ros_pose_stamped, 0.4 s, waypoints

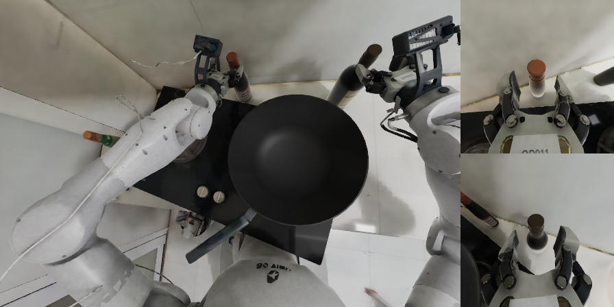R 595 -226 286, 88 28 -38, 31 -95 0, 72. L 665 132 238, 86 -31 -41, -34 -94 0, 72. Camera 302 -1 733, 17 24 -96, 4 -97 -23
right_pose: {position: {x: 0.5950, y: -0.2259, z: 0.2865}, orientation: {x: -0.820, y: -0.127, z: -0.551, w: 0.088}}
right_gripper: {position: 0.0724}
left_pose: {position: {x: 0.6649, y: 0.1320, z: 0.2381}, orientation: {x: 0.826, y: -0.146, z: 0.535, w: 0.095}}
left_gripper: {position: 0.0723}

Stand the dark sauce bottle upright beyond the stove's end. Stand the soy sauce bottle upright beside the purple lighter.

right_pose: {position: {x: 0.6213, y: -0.2167, z: 0.2750}, orientation: {x: -0.820, y: -0.127, z: -0.551, w: 0.089}}
right_gripper: {position: 0.0234}
left_pose: {position: {x: 0.6923, y: 0.1222, z: 0.2252}, orientation: {x: 0.826, y: -0.147, z: 0.535, w: 0.095}}
left_gripper: {position: 0.0235}
